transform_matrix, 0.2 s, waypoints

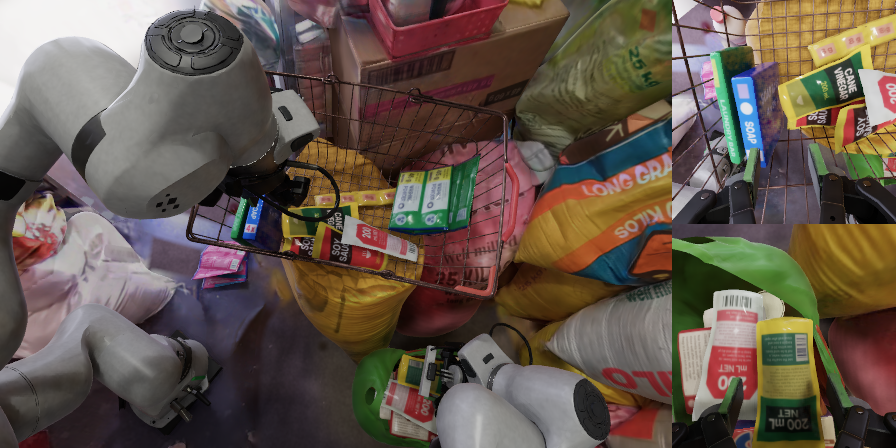R 335 -217 287, -9 37 -92, 92 39 7, 76. L 353 176 591, 11 9 -99, 43 -90 -3, 46. Camera 184 -80 1122, 34 25 -91, 59 -81 0
right matrix: -0.385 0.919 -0.089 0.335 0.842 0.389 0.375 -0.217 0.379 0.069 -0.923 0.287; gripper: 0.076
left matrix: 0.894 0.435 0.109 0.353 0.427 -0.900 0.089 0.176 0.137 -0.033 -0.990 0.591; gripper: 0.046

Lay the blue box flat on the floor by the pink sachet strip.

right matrix: -0.384 0.919 -0.089 0.335 0.842 0.388 0.374 -0.217 0.378 0.069 -0.923 0.287
left matrix: 0.885 0.446 0.135 0.353 0.432 -0.893 0.125 0.185 0.177 -0.052 -0.983 0.587; gripper: 0.045
